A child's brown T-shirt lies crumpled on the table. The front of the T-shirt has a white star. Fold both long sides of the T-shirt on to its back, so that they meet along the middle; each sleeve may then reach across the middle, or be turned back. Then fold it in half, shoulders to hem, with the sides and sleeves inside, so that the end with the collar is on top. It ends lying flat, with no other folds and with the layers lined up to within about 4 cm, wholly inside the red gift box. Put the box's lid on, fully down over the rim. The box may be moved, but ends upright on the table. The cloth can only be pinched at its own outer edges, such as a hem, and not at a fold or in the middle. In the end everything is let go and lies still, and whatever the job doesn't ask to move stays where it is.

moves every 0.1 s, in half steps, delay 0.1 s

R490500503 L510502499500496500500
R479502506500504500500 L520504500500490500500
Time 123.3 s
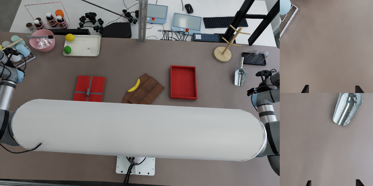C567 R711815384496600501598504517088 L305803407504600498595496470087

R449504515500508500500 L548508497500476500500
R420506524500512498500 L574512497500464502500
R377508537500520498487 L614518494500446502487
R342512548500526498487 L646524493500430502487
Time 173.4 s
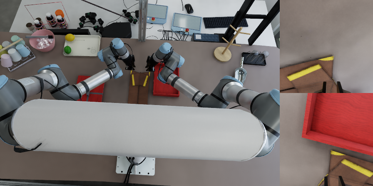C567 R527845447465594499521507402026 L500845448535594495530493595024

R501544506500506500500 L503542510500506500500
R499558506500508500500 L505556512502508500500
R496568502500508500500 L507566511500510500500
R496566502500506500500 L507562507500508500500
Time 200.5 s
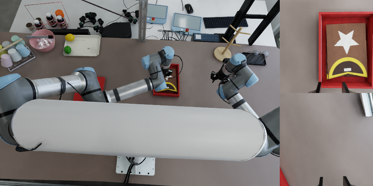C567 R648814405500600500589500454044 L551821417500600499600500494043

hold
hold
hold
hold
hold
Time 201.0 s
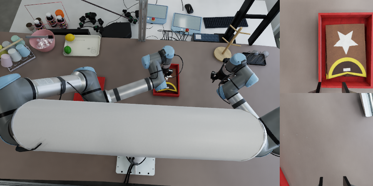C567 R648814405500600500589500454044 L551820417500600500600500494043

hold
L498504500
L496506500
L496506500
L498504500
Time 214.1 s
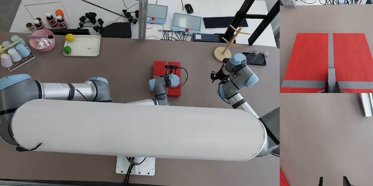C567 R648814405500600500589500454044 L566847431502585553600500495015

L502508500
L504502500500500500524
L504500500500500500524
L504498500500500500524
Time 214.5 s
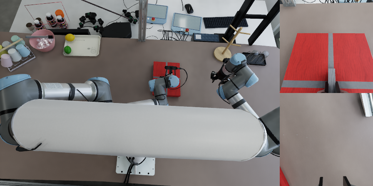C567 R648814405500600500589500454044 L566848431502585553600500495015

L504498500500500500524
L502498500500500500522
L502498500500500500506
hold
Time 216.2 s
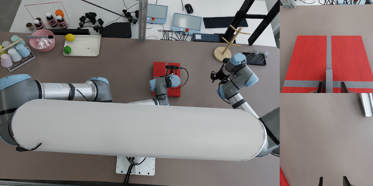C567 R648814405500600500589500454044 L568843430502585553600500495039

L492356505
L492372505
L492394503
L492428505
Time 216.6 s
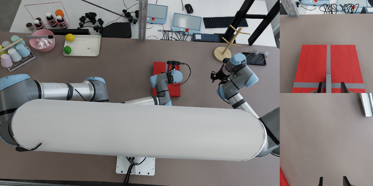C567 R648814405500600500589500454044 L568827430502585553600500495039

L492458505
L494478505
L494490505
L494496505
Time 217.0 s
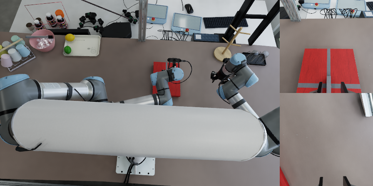C567 R648814405500600500589500454044 L568822430502585553600500495039

L494500505
L496502504
L496502502
hold
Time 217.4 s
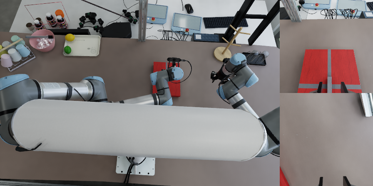C567 R648814405500600500589500454044 L567821431502585553600500495039

hold
hold
hold
hold
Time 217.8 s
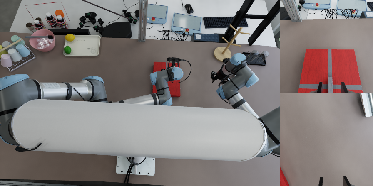C567 R648814405500600500589500454044 L567822431502585553600501495039

hold
hold
hold
hold
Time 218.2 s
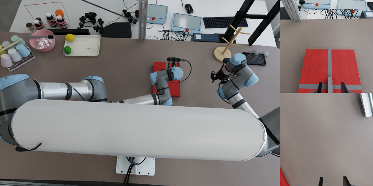C567 R648814405500600500589500454044 L567822431502585553600500495039

hold
hold
hold
hold
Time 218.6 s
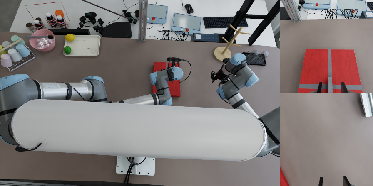C567 R648814405500600500589500454044 L567822431502585553600500495039

hold
hold
hold
hold
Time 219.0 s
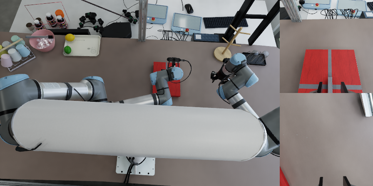C567 R648814405500600500589500454044 L567822431502585553600500495039

done
